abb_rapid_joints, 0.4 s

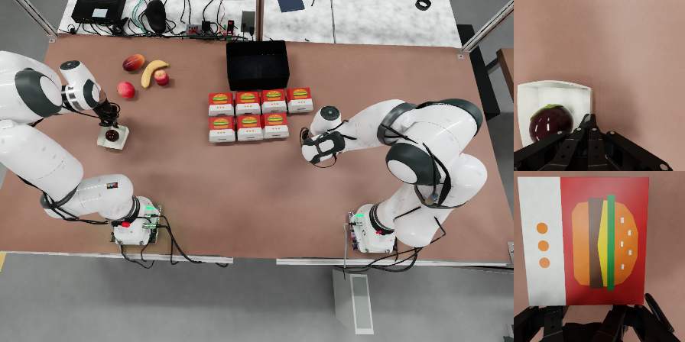R joints 67 16 -24 -150 21 165 78, 332 -263 15, 1 -3 -100, -80 -60 1, 60. L joints 14 15 5 -139 5 146 -64, 415 702 43, -17 3 -99, 97 -17 -17, 3. Camera -143 -2 1133, 30 0 -95, 3 -100 1
T_ROB_R: MoveAbsJ [66.5,15.9,-24.3,-150.2,20.7,164.7,77.7], vmax, fine, tool0;
T_ROB_R: g_MoveTo 60.0;
T_ROB_L: MoveAbsJ [14.5,14.5,5.5,-138.9,5.1,145.6,-64.2], vmax, fine, tool0;
T_ROB_L: g_MoveTo 2.8;

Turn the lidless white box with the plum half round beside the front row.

T_ROB_R: MoveAbsJ [59.9,13.1,-24.7,-151.4,21.9,163.9,68.9], vmax, fine, tool0;
T_ROB_R: g_MoveTo 60.4;
T_ROB_L: MoveAbsJ [11.4,9.3,1.5,-146.0,9.8,149.5,-56.1], vmax, fine, tool0;
T_ROB_L: g_MoveTo 0.1;
